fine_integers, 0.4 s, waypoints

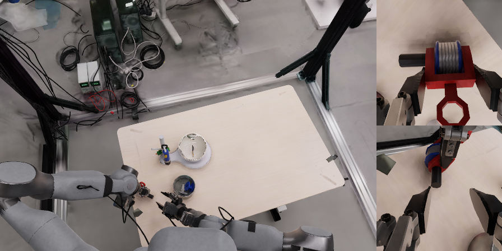R 325 127 62, 49 68 -54, 87 -34 36, 47. L 363 214 40, 21 -10 -97, 35 94 -2, 50. Camera 35 15 1315, 46 1 -89, 6 -100 2
32519,12668,6181,-19694,-16422,-13587,4742,36266,21363,4025,5221,28684,-865,5017

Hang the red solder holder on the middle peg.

32633,7397,11537,-19618,-16415,-13639,7663,38788,21625,7078,7249,28412,-953,858
